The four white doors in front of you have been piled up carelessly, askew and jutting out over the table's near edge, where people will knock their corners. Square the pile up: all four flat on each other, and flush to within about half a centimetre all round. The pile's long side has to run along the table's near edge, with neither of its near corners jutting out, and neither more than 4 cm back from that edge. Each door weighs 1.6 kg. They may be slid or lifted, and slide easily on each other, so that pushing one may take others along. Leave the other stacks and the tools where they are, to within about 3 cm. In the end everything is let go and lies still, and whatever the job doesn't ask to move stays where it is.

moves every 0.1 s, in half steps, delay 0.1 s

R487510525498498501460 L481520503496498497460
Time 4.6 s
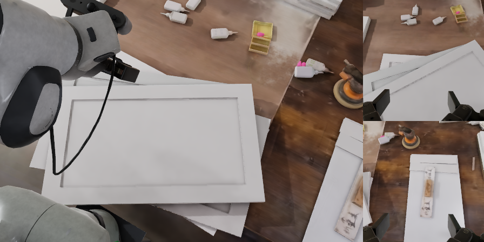C568 R621645257522589541589499454088e535596133 L468642342520588542588502453088e413595199

R473520551496496505460 L464538506494496494460
R467524561496494505460 L456546508493496492460
R459530579495496507460 L446556509493496492460
R457532589495496507460 L442560511496496493460
R454530595494496510460 L438564511496496493460
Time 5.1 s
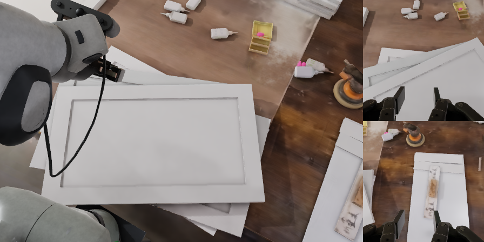C568 R616649263520590539590498457041e538592136 L463648342523589538590496456043e414596199

R466518575496498509465 L452548508498498496462
R467516577496498509481 L451548506496498497476
R465516583498498508492 L447550503496498497491
R457518594498498508500 L438560504496496497500
R464514576497498506500 L450548504
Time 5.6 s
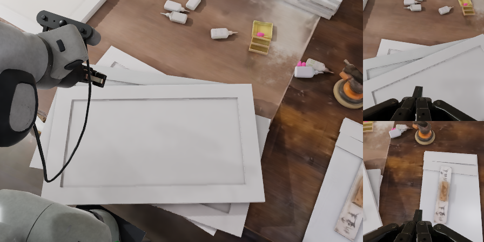C568 R610654275516592537592500460000e545583144 L454658342527590535590489459001e414596199

R463516579498498508500 L449550503496498497500
R462518584496498509500 L448552501496498497500
R456522592496498509500 L442560497495498496500
R464516576498498508500 L453548501
R462520582498498508500 L452550496496498500500
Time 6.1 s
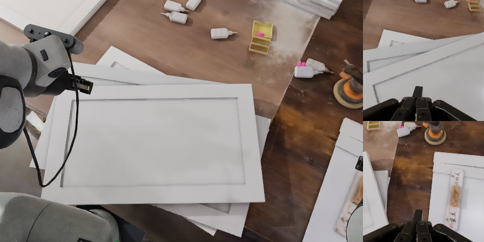C568 R604659287513593534593501463000e551575155 L446667341530590533591484461001e416595199

R460522585498498508500 L451550493496496500500
R453524594497498511500 L444558489495496498500
R462516577498498508500 L454546491
R460520581498498508500 L454548486496498497500
R460520585498498508500 L455548484495498498500
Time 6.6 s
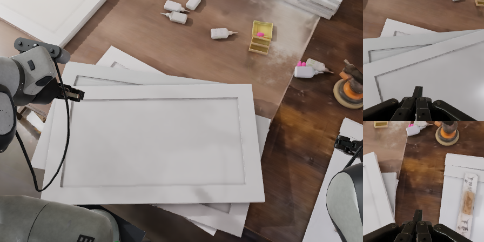C568 R598664299509594532594502466000e557570168 L438675339532590530591479465001e418594199

R453524594497498511500 L448556480495498498500
R462518577499500510500 L457544484
R461520583499500510500 L457546480495498498500
R460522585499500510500 L455548476495496498500
R451524595499498510500 L451556468492496498500e507492505
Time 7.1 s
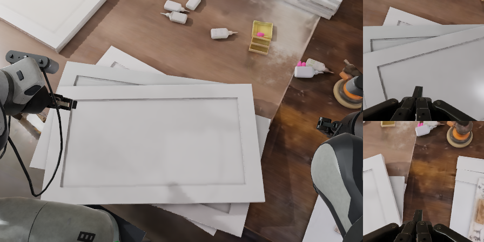C568 R591669312505596529595504469000e562568182 L431683336535590527591474468001e420592200

R460518576498498508500 L461546474e505496504
R458522582498498508500 L463544470495498498500
R457524585498498508500 L463544465495498498500
R453526594499498510500 L458550457492498498500
R462518577498500508500 L467542463495500498500
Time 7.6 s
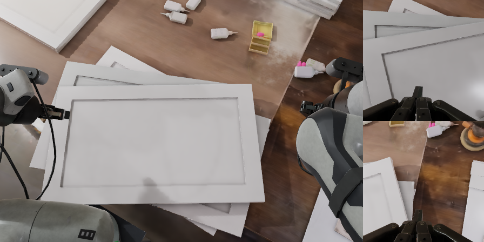C568 R584674324501596527596507472000e566568195 L424690331537589525591470472001e421591201

R462522582498500508500 L466542457493500499500
R462526584498500508500 L466544450492500498500
R456528592498498508500 L461548441489498497500
R465522574497498506500 L470538453492500498500
R464526576497498506500 L472538449492500498500
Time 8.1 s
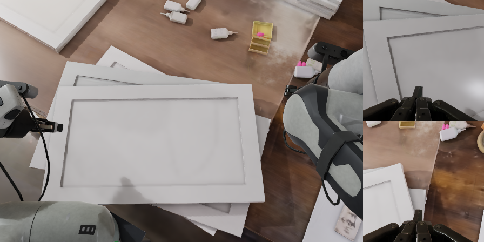C568 R579678335496597525596510474000e569570207 L418696324539589523591466476001e424590201

R463530579496498505500 L474538444492500498500
R460534585496498505500 L472544436491500496500e521502493
R466526568495498503500 L477536449492500498500e516504491
R467532570495498503500 L478534443494498497500
R469536573493498504500 L479534436492500498500
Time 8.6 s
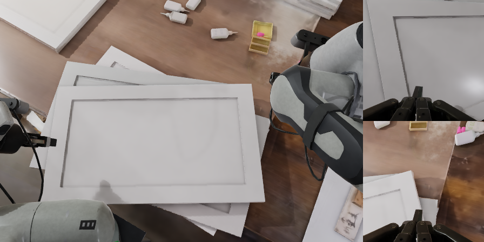C568 R572685346492597524596514477000e572575220 L413702316542589520590462479001e427590200

R464540581494496506500 L475538425491500496500
R472530565495498503500 L480530438494500497500
R470536571495498503500 L482530433494498497500
R468540572495498503500 L483532427492500498500
R463544579496496505500 L482534416489500497500
